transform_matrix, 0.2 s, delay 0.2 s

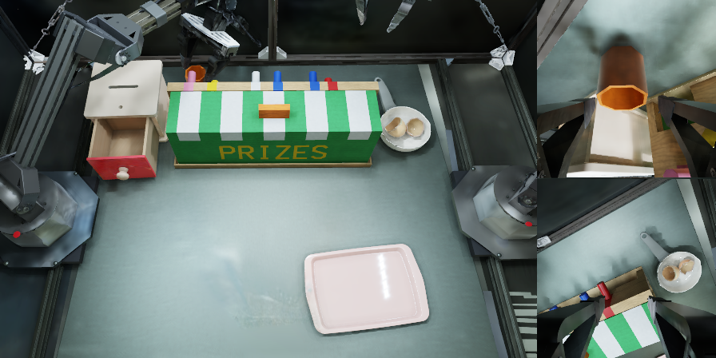R 299 -193 242, 1 1 -100, -45 -89 -1, 45. L 349 179 59, -39 34 -85, -68 -73 2, 62. Camera -289 26 770, 44 -1 -90, -2 -100 1
right matrix: 0.893 -0.449 0.007 0.299 -0.449 -0.893 0.011 -0.193 0.001 -0.012 -1.000 0.242; gripper: 0.045
left matrix: 0.617 -0.684 -0.389 0.349 -0.591 -0.729 0.344 0.179 -0.519 0.018 -0.855 0.059; gripper: 0.062

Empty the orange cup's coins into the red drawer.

right matrix: 0.893 -0.449 0.006 0.299 -0.449 -0.893 0.010 -0.193 0.001 -0.011 -1.000 0.242
left matrix: 0.623 -0.678 -0.389 0.349 -0.583 -0.735 0.346 0.180 -0.521 0.011 -0.854 0.035; gripper: 0.063
